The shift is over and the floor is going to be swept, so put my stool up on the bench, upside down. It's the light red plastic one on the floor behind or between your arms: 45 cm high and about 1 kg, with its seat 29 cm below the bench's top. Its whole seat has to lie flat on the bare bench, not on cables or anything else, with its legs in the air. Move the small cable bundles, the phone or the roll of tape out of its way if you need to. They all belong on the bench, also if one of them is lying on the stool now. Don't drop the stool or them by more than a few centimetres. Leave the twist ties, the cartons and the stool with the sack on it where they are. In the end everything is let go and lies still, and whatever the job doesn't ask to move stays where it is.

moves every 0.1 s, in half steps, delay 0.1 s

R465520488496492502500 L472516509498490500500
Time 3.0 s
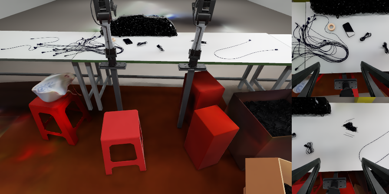C542 R609574579506586551600497493098 L432578589503588548600500494098

R431538477490484502500 L443530517494482500500
R396558459486480505500 L406548536494472500500
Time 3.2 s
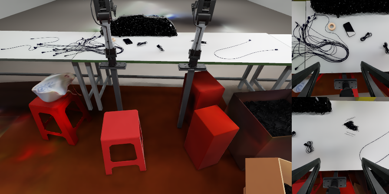C542 R605578578503588547600497499098 L428580590501589546600500499098

R383568447486482507500 L386556549498470502500
R387578437486490507500 L376560556500470502500
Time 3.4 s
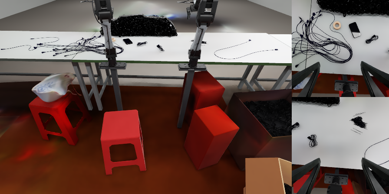C542 R593585573497591542600499509098 L419585595496589546600500509098

R393582437486498507500 L374560556502472504500
R399586435486502507500 L370560556504472504500
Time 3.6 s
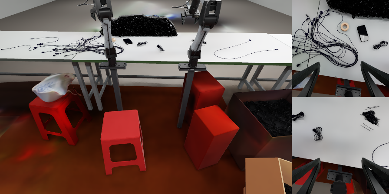C542 R583592567493593536599501516098 L408590600491588546598501518098

R405588434486506507500 L370564554504474504500
R409590430486510507500 L368566550506472504500
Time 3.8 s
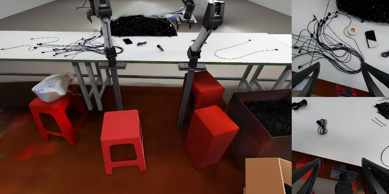C542 R574601560491595531598502521098 L396596606486587547596501526098

R411590430486510507500 L368568548506472504500
R415590428486512507500 L368570544506470504500
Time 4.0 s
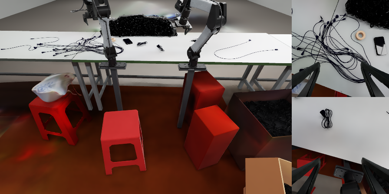C542 R565609554490596526597504524098 L385601611481586548594502533098

R416588426486514507500 L366572542508468504500
R418588422488514507500 L362570542510468504500
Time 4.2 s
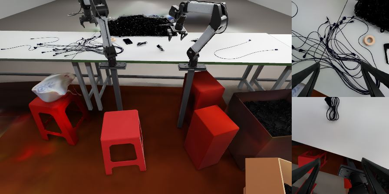C542 R558617547488597522596506526098 L374609615477584548592503540098

R420592418488514507500 L360566543512466505500
R426592415488516507500 L356560545516464507500
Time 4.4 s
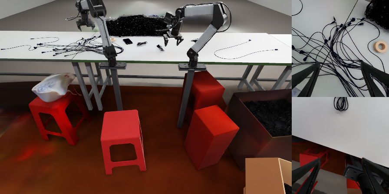C542 R550625540486597519596508528098 L363617618472584547588502547098

R428592413488516507500 L356552545518464509500
R430592411490516506500 L358550541520464509500
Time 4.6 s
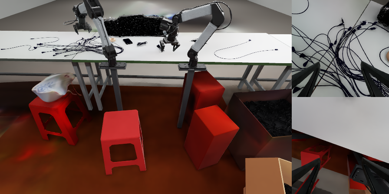C542 R543633532484597516595511528098 L352624622466581548584503554098

R434594409490516504500 L362550536520464509500
R440594407492514506500 L381538530520468509500
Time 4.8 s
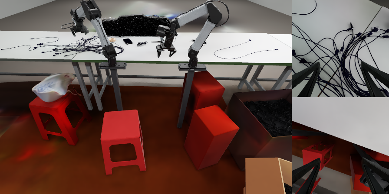C542 R536641524482597513595514528098 L342630625460578549579502561098

R442594407492514506500 L397524527521472511500
R444596405492514508500 L427496521518478509500
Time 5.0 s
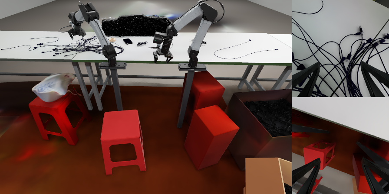C542 R530650515479597511594518529098 L334636627455575549575501566098

R443598403492512508500 L447478516514484509500
R449600402492512510500 L464470510512488507500
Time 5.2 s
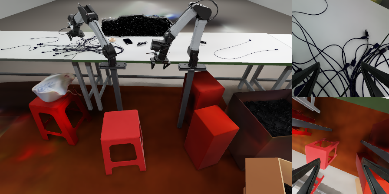C542 R523658506475597508593522528098 L331637628453573549572500569098

R449600402495510512500 L470470507510492508500
R449600400495510514500 L476478505508492504500
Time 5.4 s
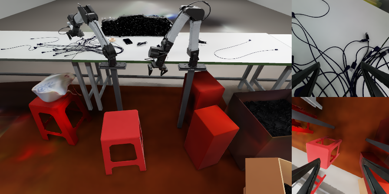C542 R519667497471596505592526528098 L330636629451572549572500570098

R445600398493510516500 L476478505506494504500
R433594393491510522500 L478480505506494504500
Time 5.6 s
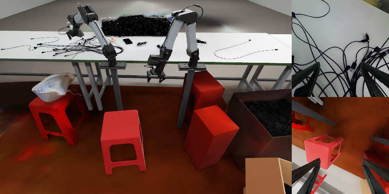C542 R516677489468595504591529528098 L330635629451572550571500570098

R429592389489508527500 L478480503506494504500
R435596389489506527500 L484488501504496502500
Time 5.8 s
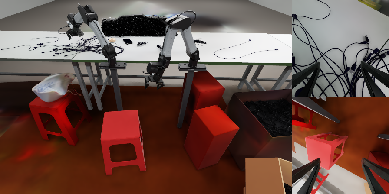C542 R510686479461592500589537527098 L329634630450571550571500571098

R441600389489506529500 L488494501
R445602388487506529500 L494498500
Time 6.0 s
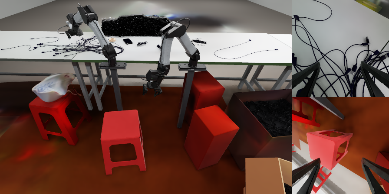C542 R506695469455589496585545526098 L328633629449570550570499572098

R447604388485504531500
R451600394485504531500
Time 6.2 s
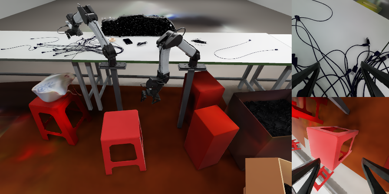C542 R502704459447585492581553525098 L327633629449570550570499572098

R455598398486504533500
R458576414484508533500
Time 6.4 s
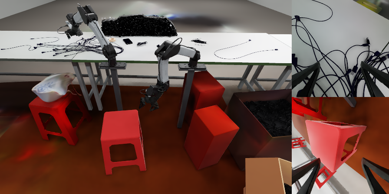C542 R498713450440579487576561523098 L327633629449570550570499572098

R457556428484510533500
R468526461489510523500
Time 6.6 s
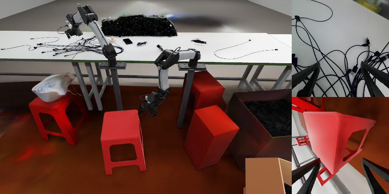C542 R496720444434573484571568520098 L327633629449570550570499572098

R479508483495508514500
R486498495498508508500
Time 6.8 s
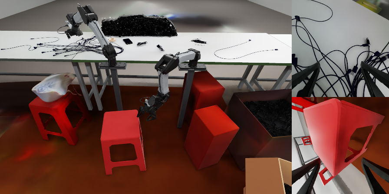C542 R494721443431571484569570518098 L327633629449570550570499572098

R488496493498506506500
R492500492498504506500
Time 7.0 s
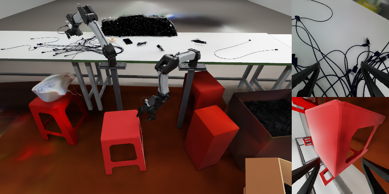C542 R494720442430570484568571517098 L327633629449570550570499572098

R494502494
R498502494
